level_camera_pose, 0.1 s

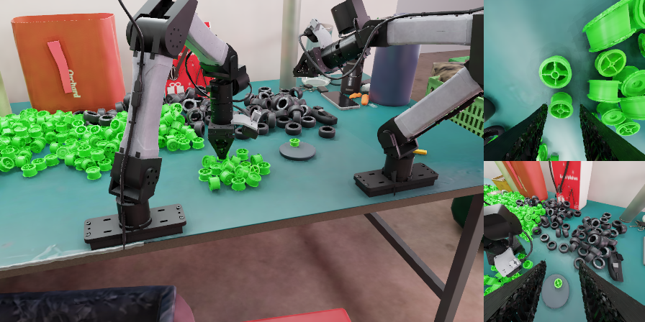R 162 329 1100, -63 54 56, 70 8 71, 49. L -52 520 1008, 0 100 1, -4 1 -100, 49. Camera 547, 0 48 88, 100 0 0
R541582525437554556570508571049 L487630502500600501496501400049

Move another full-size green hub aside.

R541582525437554556570508571050 L487630501499600500496500400049
